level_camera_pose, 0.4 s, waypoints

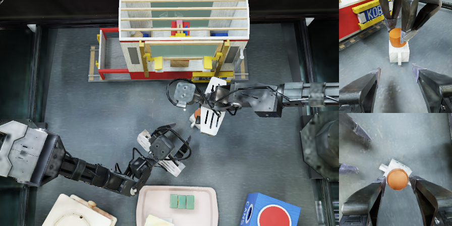R 90 908 244, -31 95 7, 24 0 97, 34. L 34 929 194, 64 32 70, 73 1 -68, 49. Camera 976, 0 96 26, 100 0 0
R523727311469595507524500597034 L509732299564532570573501432049

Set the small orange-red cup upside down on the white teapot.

R524727310459591509523500597000 L509732299564532570573501432050
